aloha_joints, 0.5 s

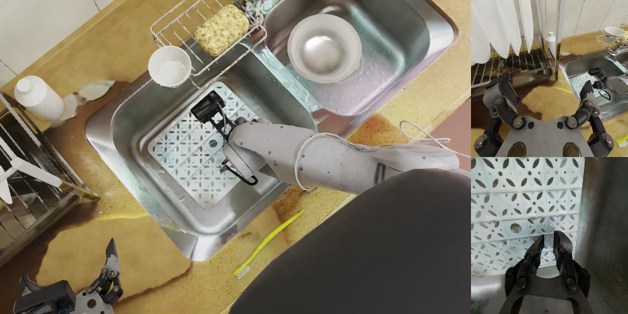R joints -52 -82 32 -43 -49 30 38, 450 -145 4, 37 -11 -92, 11 -98 16, 18. L joints 127 -66 -89 -136 73 6 -13, 354 230 381, 95 -18 -27, -19 -98 -1, 121. Camera 198 35 1175, 17 -12 -98, -57 -83 0
[2.213, -1.146, -1.557, -2.376, 1.278, 0.111, -0.218, 1.00, -0.910, -1.428, 0.556, -0.753, -0.862, 0.517, 0.659, 0.15]

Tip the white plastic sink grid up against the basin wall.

[2.213, -1.146, -1.557, -2.376, 1.278, 0.111, -0.218, 1.00, -0.934, -1.470, 0.539, -0.761, -0.873, 0.562, 0.666, 0.15]
